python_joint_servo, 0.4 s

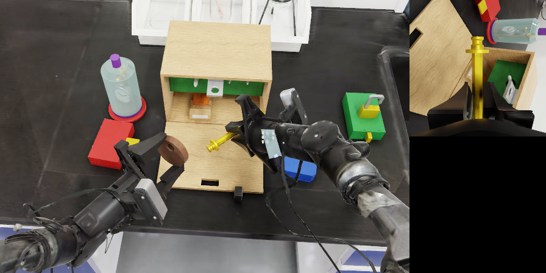R joints 18 114 -83 60 30 16, 478 -42 163, 53 60 -60, 41 44 80, 11. L joints -24 103 -37 15 -60 54, 403 74 190, 80 -60 -5, 32 35 88, 63. Camera 17 -17 816, 56 4 -82, 7 -100 0
right.servo_j([0.321, 1.984, -1.452, 1.050, 0.529, 0.284])
right.gripper.move(0.011)
left.servo_j([-0.410, 1.801, -0.644, 0.268, -1.046, 0.946])
left.gripper.move(0.063)

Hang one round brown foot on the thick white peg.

right.servo_j([0.398, 2.072, -1.460, 0.950, 0.184, 0.099])
right.gripper.move(0.000)
left.servo_j([-0.460, 1.940, -0.798, -0.146, -1.090, 1.068])
left.gripper.move(0.021)
